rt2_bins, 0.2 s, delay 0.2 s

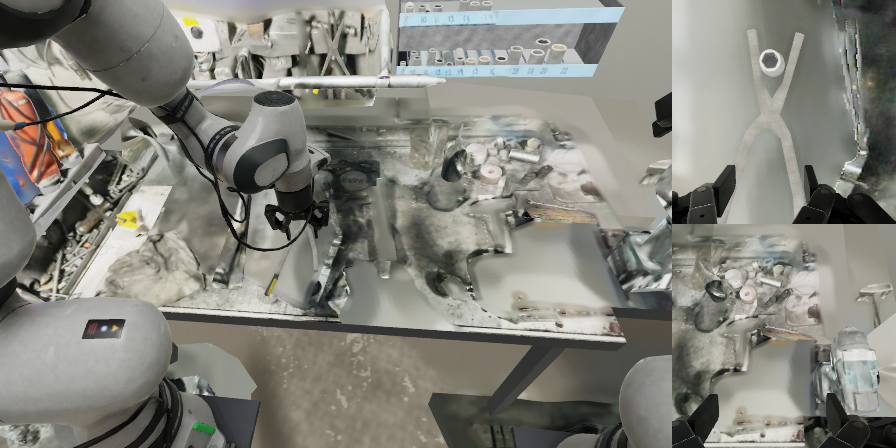R 350 -389 390, 49 -2 -87, 1 -100 2, 89. L 436 186 32, -1 0 -100, 15 -99 0, 61. Camera -100 1 699, 65 12 -75, 11 -99 -7

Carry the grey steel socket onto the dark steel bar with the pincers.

0 128 128 128 128 128 128 0 128 127 121 128 128 129 25
